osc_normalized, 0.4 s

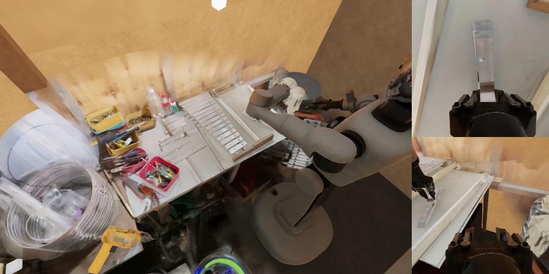R 385 -319 150, 77 28 -57, 34 -94 1, 45. L 539 -19 38, 26 8 -96, -30 95 -1, 30. Camera -75 755 1079, 51 -28 -81, -49 -87 -1

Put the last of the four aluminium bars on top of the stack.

[0.000, 0.000, 0.000, 0.000, 0.000, 0.000, 0.10, 0.001, -0.001, 0.002, 0.003, -0.004, 0.004, 0.10]
